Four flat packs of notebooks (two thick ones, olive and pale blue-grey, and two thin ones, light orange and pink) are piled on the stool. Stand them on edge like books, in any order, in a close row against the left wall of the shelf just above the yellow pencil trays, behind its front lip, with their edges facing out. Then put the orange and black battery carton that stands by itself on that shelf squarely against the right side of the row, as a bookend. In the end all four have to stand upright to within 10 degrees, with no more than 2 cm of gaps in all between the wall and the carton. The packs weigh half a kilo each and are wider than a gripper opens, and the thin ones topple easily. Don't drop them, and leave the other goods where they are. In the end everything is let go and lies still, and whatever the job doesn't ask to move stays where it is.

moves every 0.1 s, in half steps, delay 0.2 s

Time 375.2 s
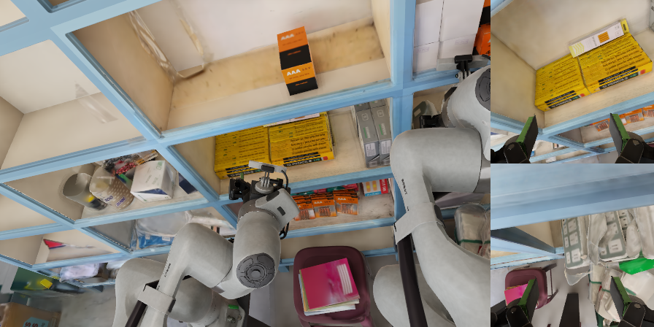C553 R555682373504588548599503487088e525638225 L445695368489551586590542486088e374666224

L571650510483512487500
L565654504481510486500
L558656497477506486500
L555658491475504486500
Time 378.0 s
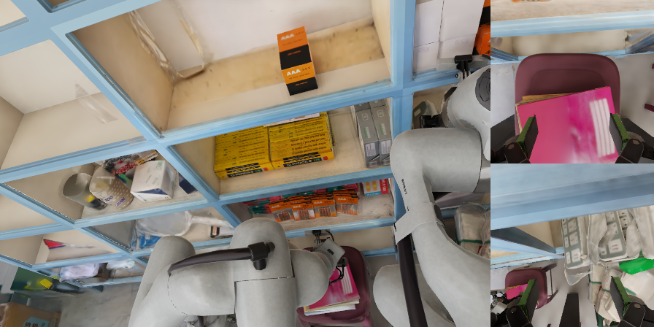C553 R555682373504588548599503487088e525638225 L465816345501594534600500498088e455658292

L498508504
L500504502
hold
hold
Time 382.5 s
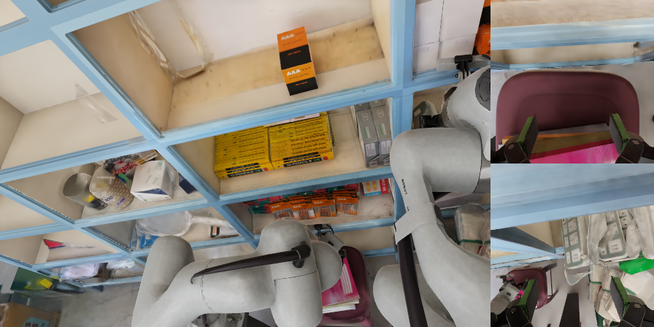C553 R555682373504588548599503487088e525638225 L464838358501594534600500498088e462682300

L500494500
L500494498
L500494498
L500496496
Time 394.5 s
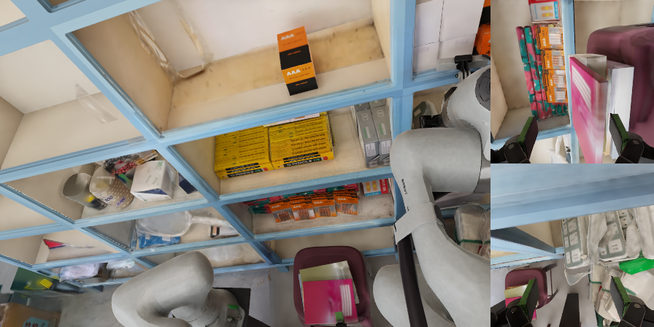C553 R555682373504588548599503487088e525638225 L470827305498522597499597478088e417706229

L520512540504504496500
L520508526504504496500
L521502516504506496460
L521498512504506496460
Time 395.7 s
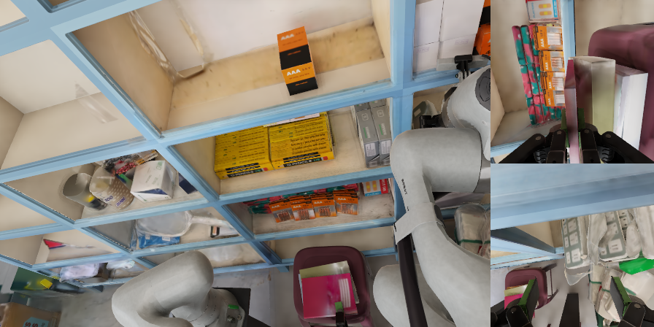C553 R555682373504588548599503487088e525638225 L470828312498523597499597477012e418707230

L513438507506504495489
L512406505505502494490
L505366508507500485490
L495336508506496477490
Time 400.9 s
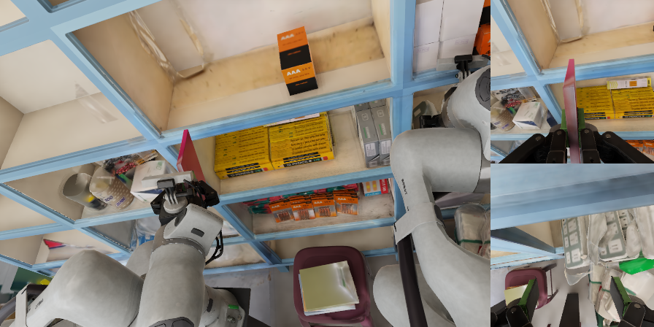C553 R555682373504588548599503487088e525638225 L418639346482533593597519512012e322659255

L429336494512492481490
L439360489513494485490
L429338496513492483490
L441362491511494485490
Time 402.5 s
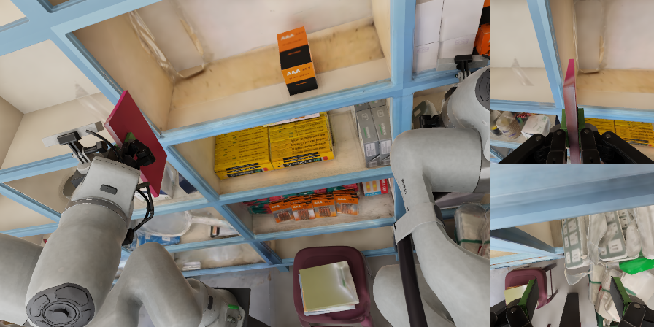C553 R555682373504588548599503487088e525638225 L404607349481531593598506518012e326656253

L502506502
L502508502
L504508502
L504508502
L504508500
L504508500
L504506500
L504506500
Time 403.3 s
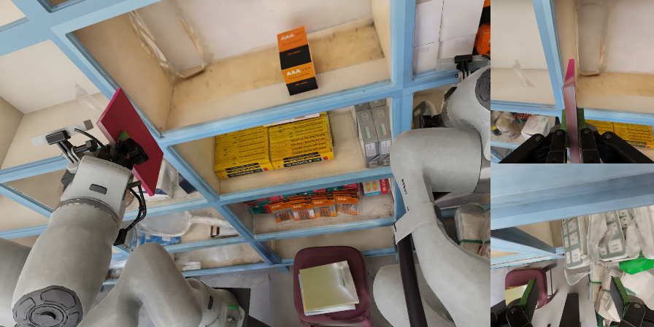C553 R555682373504588548599503487088e525638225 L403605348482531593598505518012e326656252

L504504500
L504502498
hold
hold
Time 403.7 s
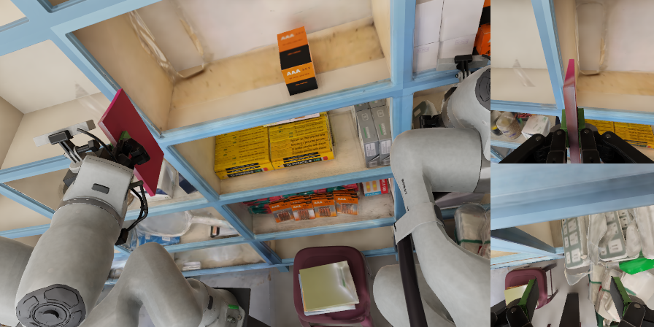C553 R555682373504588548599503487088e525638225 L404606349482531593598505518012e326656252

hold
hold
hold
hold
hold
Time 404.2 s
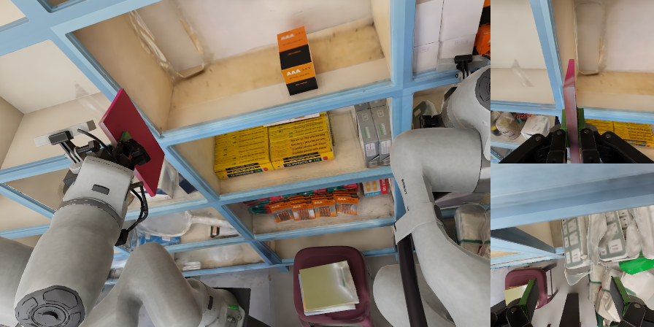C553 R555682373504588548599503487088e525638225 L404606348482531593598505517012e326656253

L512508525504502498490
L527514552506504495490
L530518568506504495490
L531518584508502495490
L530514592508502497490
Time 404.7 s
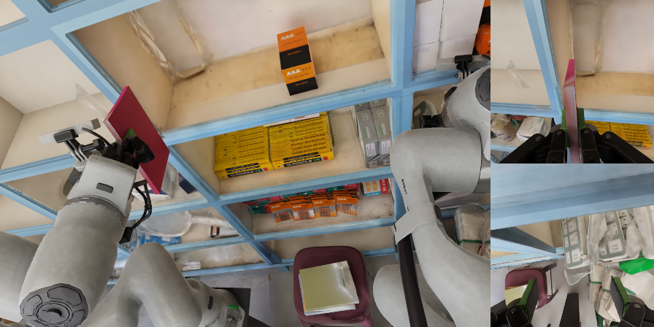C553 R555682373504588548599503487088e525638225 L407607351485531594599504514012e326656253

L532510588510500497490
L526510592510498497490e526462502
L522510596510494497490e536458497
L514506591510492497490
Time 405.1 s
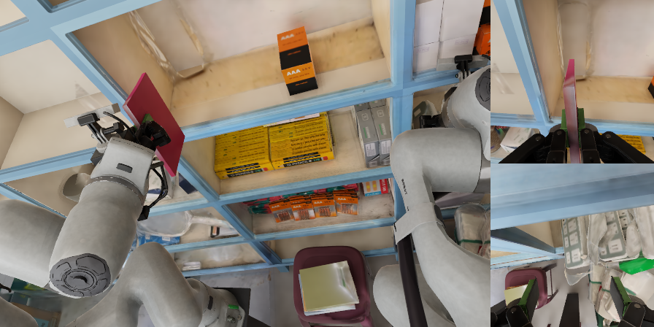C553 R555682373504588548599503487088e525638225 L411611362490529595599500511012e326654255

L498504597512486497490
L489504599512482495490
L484502594512482495490
L478502596512480497490
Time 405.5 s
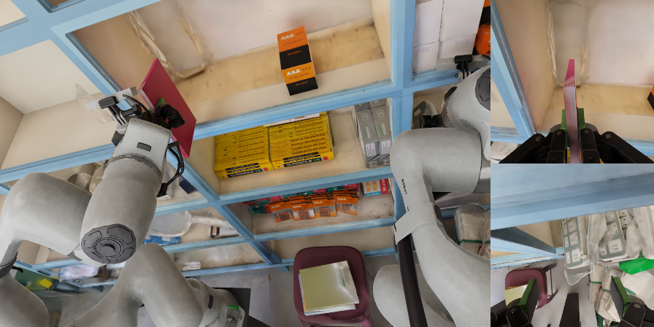C553 R555682373504588548599503487088e525638225 L415614375490526596599497512012e329649255

L474502599512480497490
L474500593512480497490
L470500595512478497490e574442498
L468500597514478497490e581438503
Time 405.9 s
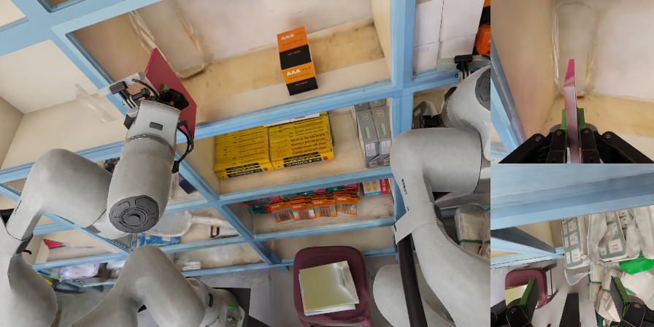C553 R555682373504588548599503487088e525638225 L412617389483522596598493519012e336642255

L470498593514478497490
L468502595514478499490
L470504595516480499490
L475498582514482499490
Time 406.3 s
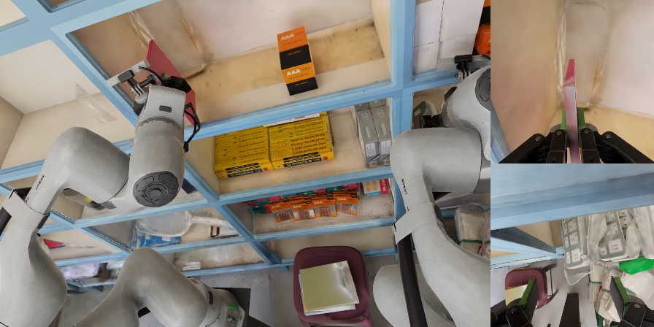C553 R555682373504588548599503487088e525638225 L409620400477519595596490525012e343636255

L478502570516486501490
L479502558518490502490
L480500546518492502490
L481506536516492505490
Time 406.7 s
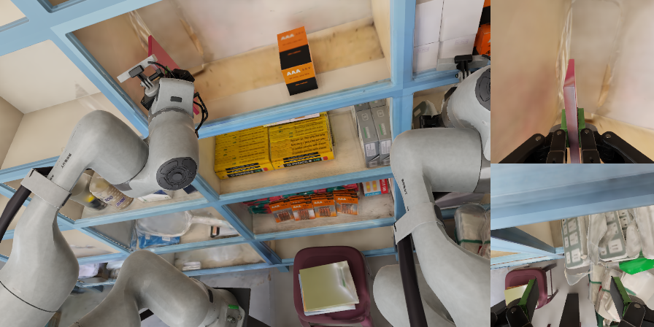C553 R555682373504588548599503487088e525638225 L407624410471513595594488531012e351630257

L480508526514494505490
L480510522514494505490
L481508518510494503490
L481510518510494503490
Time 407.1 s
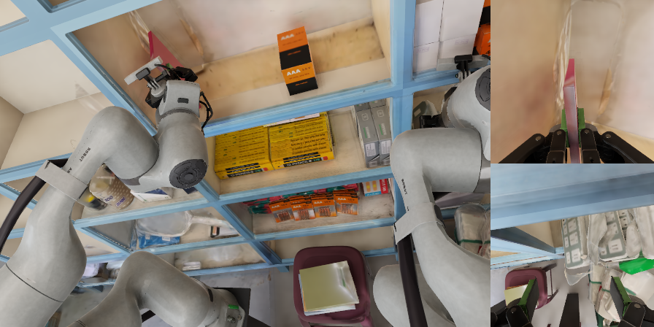C553 R555682373504588548599503487088e525638225 L406625414470506595594487531012e354628259

L481512518508494503490
L482516520510494503490
L482518522510494503490
L482518522508494503490
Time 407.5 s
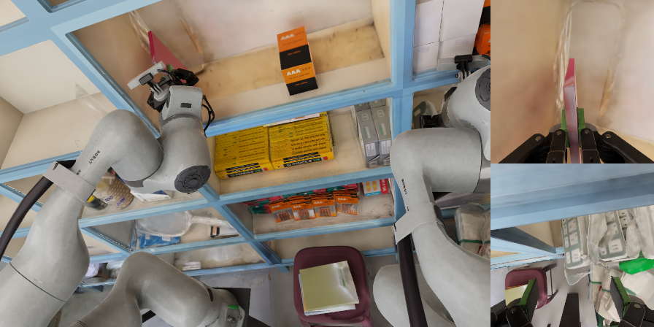C553 R555682373504588548599503487088e525638225 L406627415470502595595487530012e354628258

L484514519504494502490
L483512517502492502490
L483512517502492502490
L483512517502492502490
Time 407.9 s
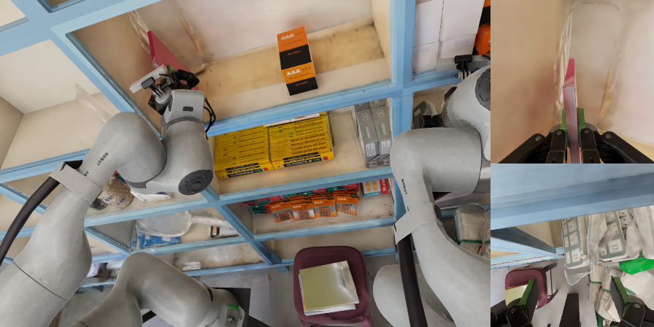C553 R555682373504588548599503487088e525638225 L406627415470499596595486529012e355628258

L485512517502492502490
L485512515500494502490
L489512511
L493512509
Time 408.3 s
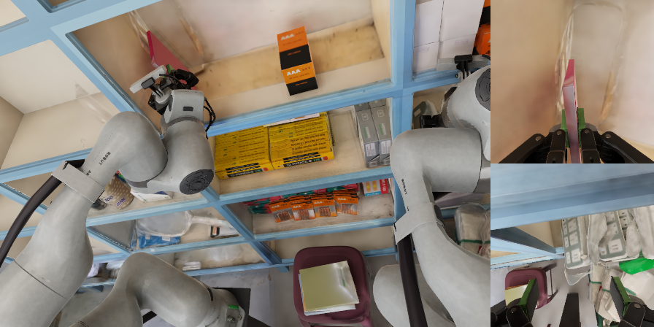C553 R555682373504588548599503487088e525638225 L405627416469497595594486530012e356627258

L495514508
L495514506
L495514506
L495514506
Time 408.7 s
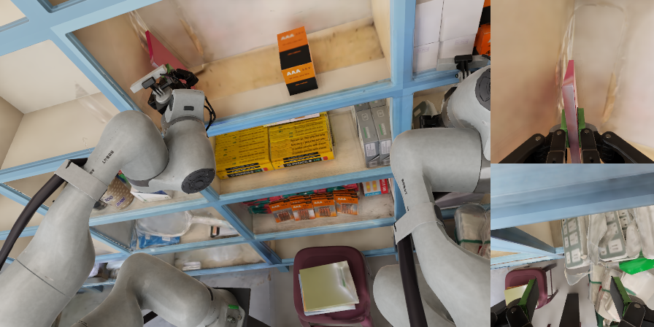C553 R555682373504588548599503487088e525638225 L404627417468496595594487531012e357627258

L494514505
L494514505
L496514504
L498506500498500498490
L500500496500500498490
L500500496500500498514
L500500496500500498513
L500500496500500498513
L502496496500502498505
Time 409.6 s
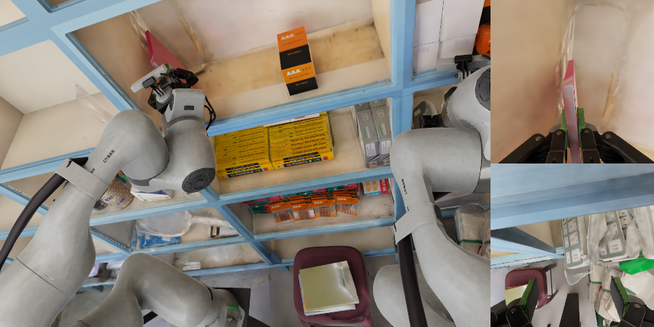C553 R555682373504588548599503487088e525638225 L404627417468496595594487531016e357626259

L503490492
L503484490
L503484490
L503484490
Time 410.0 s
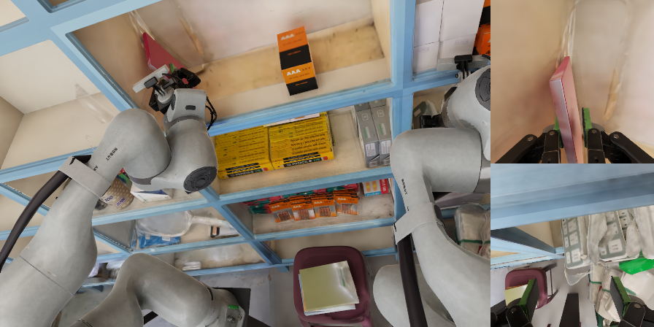C553 R555682373504588548599503487088e525638225 L404629418468497595594487532025e358626259

L503486490
L503490490
L501494492
L505498469
L509502445
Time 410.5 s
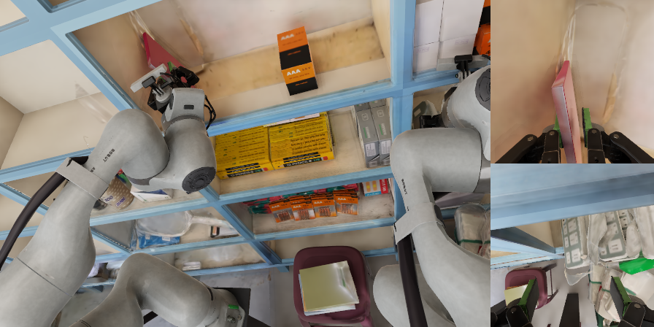C553 R555682373504588548599503487088e525638225 L404627417468496595594486531025e357627259

L511504423
L512506407
L508510389499500508500
L503518377497502510500
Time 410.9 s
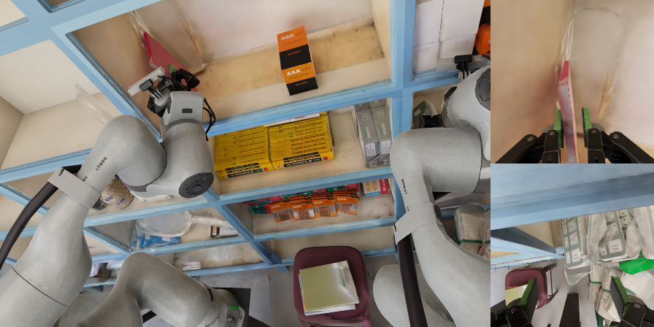C553 R555682373504588548599503487088e525638225 L407625410471498596594484529025e353631255

L500532359491508513500
L495544346485514515500
L492552338483518517500
L492556334485520517500
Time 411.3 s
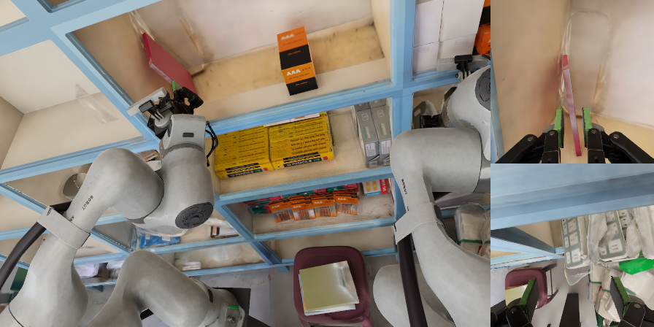C553 R555682373504588548599503487088e525638225 L411627393475501597596488525025e342646248

L496562338487516515500
L502568343491508515500
L515574354493496513500e433580536
L527578367497486510500e470514527
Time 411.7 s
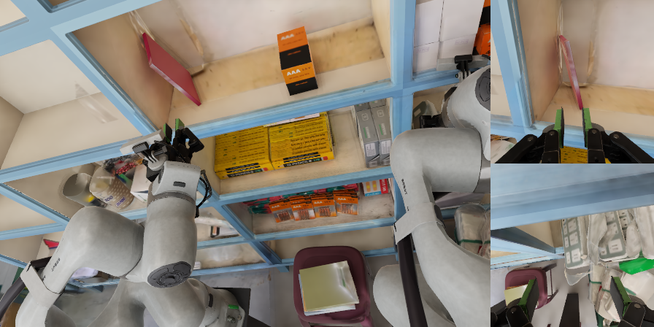C553 R555682373504588548599503487088e525638225 L412633371486509599599495515025e327665247

L542584378497480508500
L552588385495476506500
L563592392494474505500e562398473
L569596396490474503500e581384463
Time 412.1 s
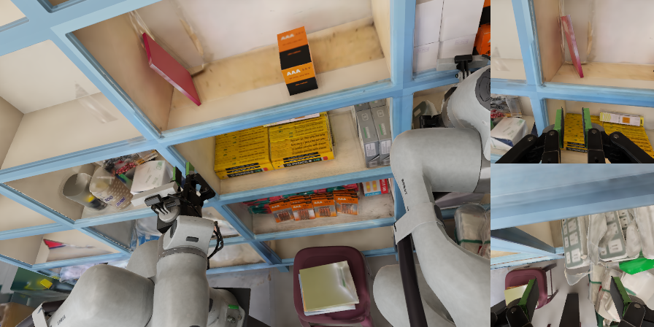C553 R555682373504588548599503487088e525638225 L416645350483511598598497517025e318675252

L576608403488476503506
L578616407484476503506
L575624417484476501510
L572630424482478502505
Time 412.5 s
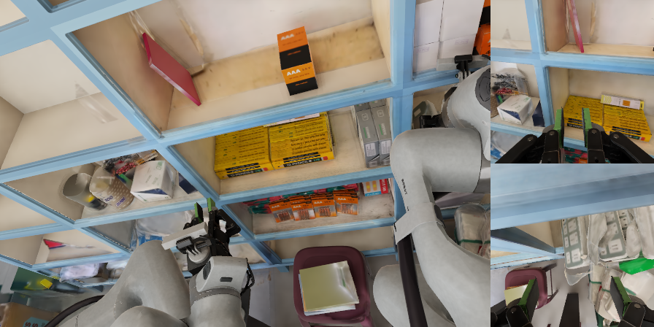C553 R555682373504588548599503487088e525638225 L425661332475515596597497526031e325667248

L569638434482480500509
L565642440480482500505e616440452
L560648449480484500510e613450456
L560650455480486498505
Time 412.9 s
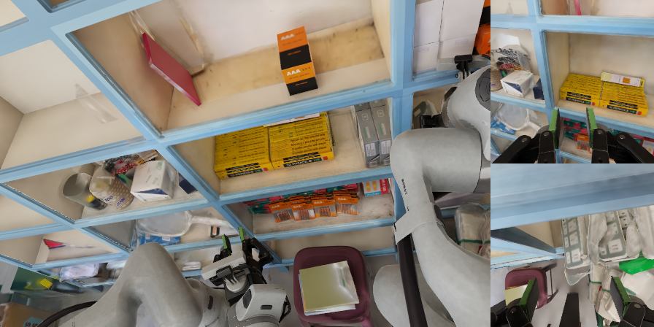C553 R555682373504588548599503487088e525638225 L434677322470522593595497531038e336659242

L561654467480488498511
L560660473478490496506
L557664481476492496512
L555666485473494494507e609468479
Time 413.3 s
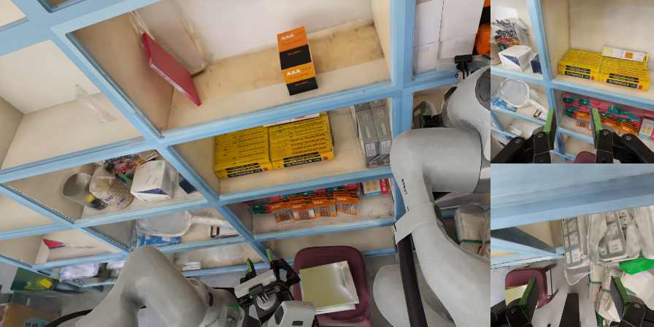C553 R555682373504588548599503487088e525638225 L442698316468530590594498535048e347656236

L549668490473494494512e605474481
L546668494473496494507
L542670500473498494511
L540670503471498494506
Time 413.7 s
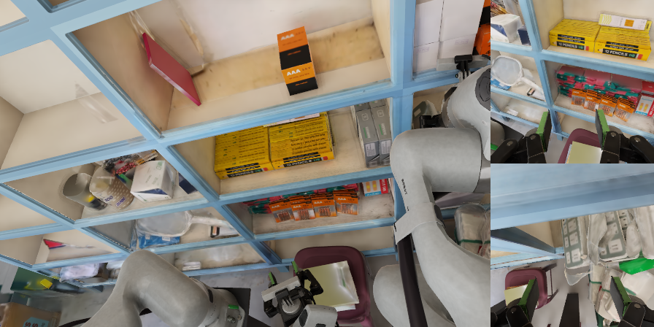C553 R555682373504588548599503487088e525638225 L450721314469540586594498534060e360655232

L535672507467500493510
L529672510465500493506
L521674514463502493519e609486503
L514674519461504493515e613488506
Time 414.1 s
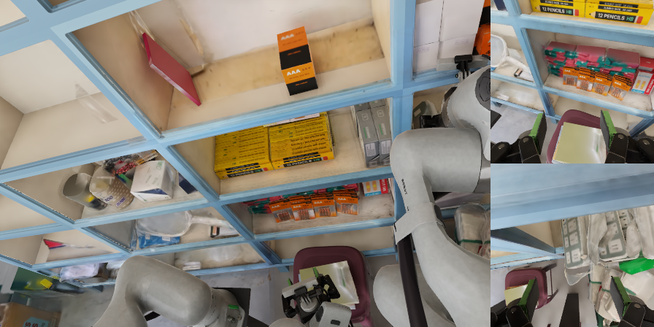C553 R555682373504588548599503487088e525638225 L459746316475551582595498530074e374656229

L506670528459506493514
L503666532459510495505
L499664536455512496500
L497662536453514496500
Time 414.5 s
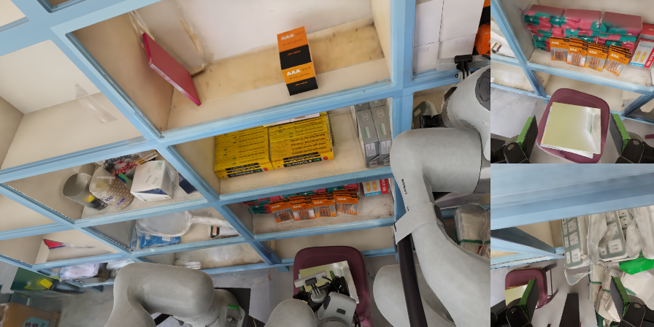C553 R555682373504588548599503487088e525638225 L463768321482563576597497526088e388658228

L493658539449514496500
L493654539448516497500
L493648541446516497500
L499642540443518495500
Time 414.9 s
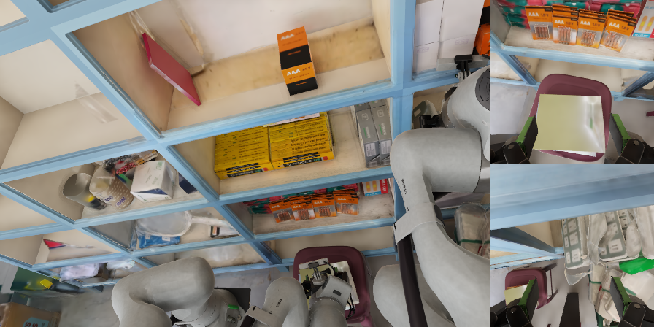C553 R555682373504588548599503487088e525638225 L463791331491574566599499515088e413661234

L511618531447516493500e701486778
L520602522451514492500e654496768
L528586520455514492500e610504745
L532574519461512491500
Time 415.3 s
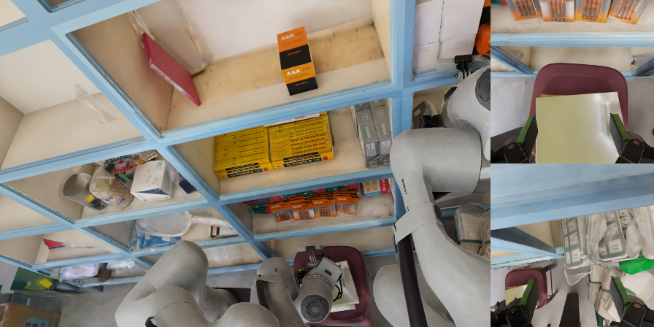C553 R555682373504588548599503487088e525638225 L458813341495587549600504504088e445662264

L535544511475508490500
L536524497487506491500
L536512481493504491500
L538506473497504492500
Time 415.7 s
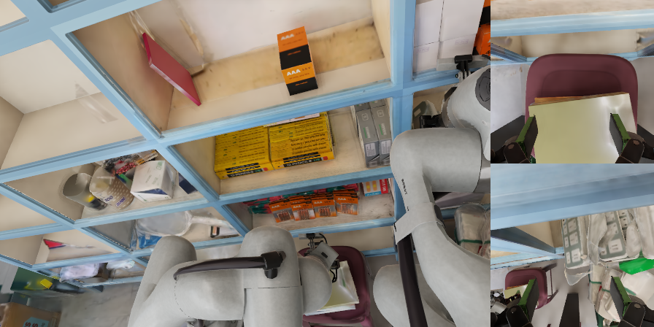C553 R555682373504588548599503487088e525638225 L457821347497593536600504500088e457663290

L536504475497502492500
L535502483497500492500
L527500490497498492500
L518500496497498494500
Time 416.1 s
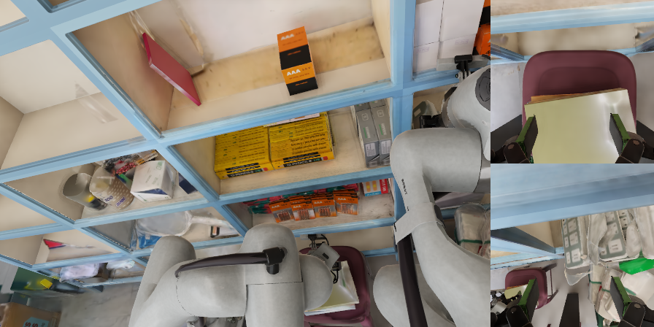C553 R555682373504588548599503487088e525638225 L460822344499594535600503497088e457664291

L508500499
hold
hold
hold
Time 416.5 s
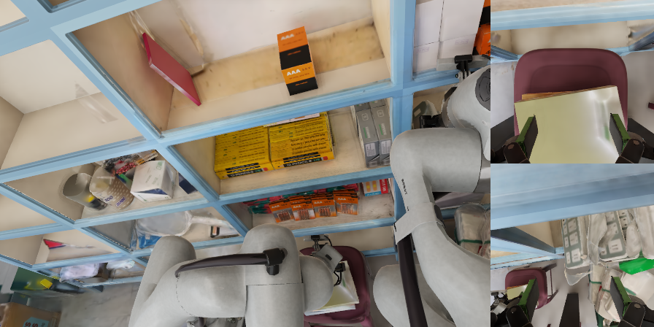C553 R555682373504588548599503487088e525638225 L462822343501594535600500497088e457664291

hold
hold
hold
hold
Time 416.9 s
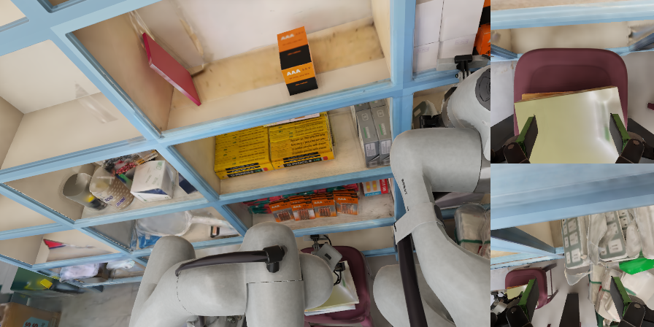C553 R555682373504588548599503487088e525638225 L462822344501594534600500498088e457664293

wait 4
L498506528
L499512558
L499514562
L499526578e516538545
L499538584e518552545
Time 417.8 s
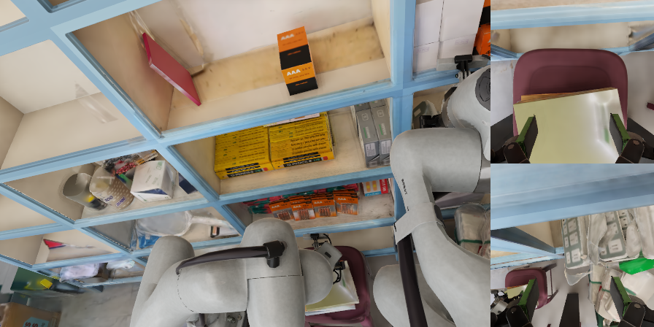C553 R555682373504588548599503487088e525638225 L462823347501594533600499499088e458665296

L499554576
L499568562
L501574536
L502574520
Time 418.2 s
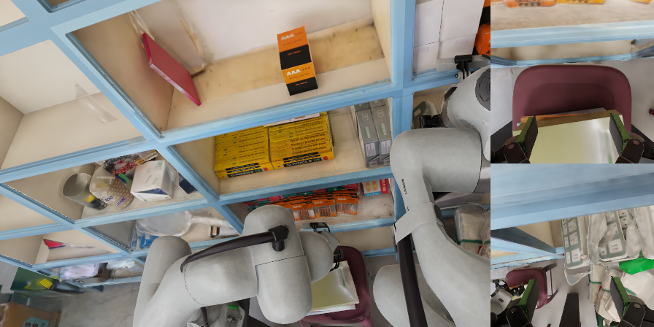C553 R555682373504588548599503487088e525638225 L462827356500595532600500498088e459669303

L505568506e514582479
L506562499e512576473
L506556503
L507550511508500499500
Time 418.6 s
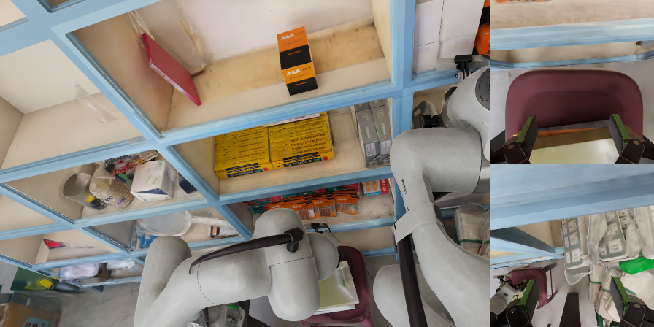C553 R555682373504588548599503487088e525638225 L461836357500595532600501498088e461679305

L506532503508502499500
L507516491508502499500
L506500481506502499500
L506492475506500499500
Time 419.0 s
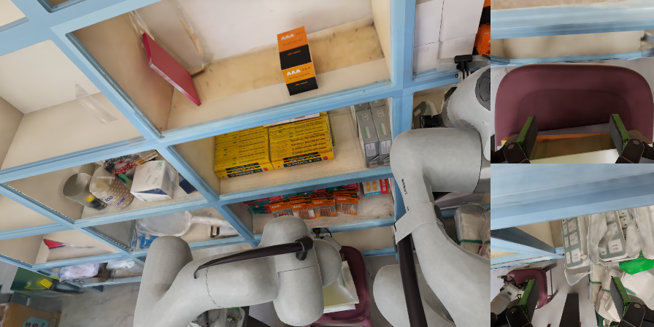C553 R555682373504588548599503487088e525638225 L461843356500595531600501498088e462686304

L503488468506500499500e498504428
L499486462506500499500e495502420
L494486458506502501500
L490484459506502501500
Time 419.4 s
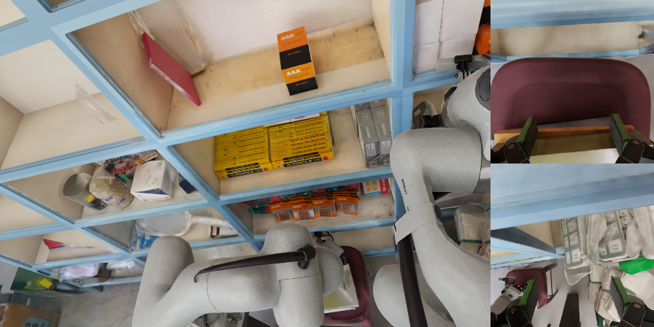C553 R555682373504588548599503487088e525638225 L463844353501595532600499499088e462687299

L488486457506502501500
L486488459
L488488459
L488486457
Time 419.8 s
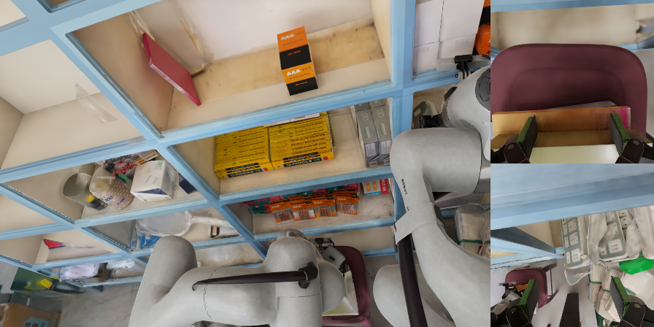C553 R555682373504588548599503487088e525638225 L463843346502595532600499498088e462687291

L488486455
L488486451e484492427
L489486461e485492437
L490488473
